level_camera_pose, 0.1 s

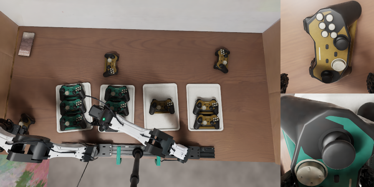R -140 1060 20, -6 99 -9, 1 9 100, 63. L -653 1043 -13, -9 100 3, -95 -9 31, 92. Camera 1147, 1 99 17, 100 -1 0
R465765255494599491501509600063 L337761247491600503405491531092

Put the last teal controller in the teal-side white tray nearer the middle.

R467772255499599488501512599022
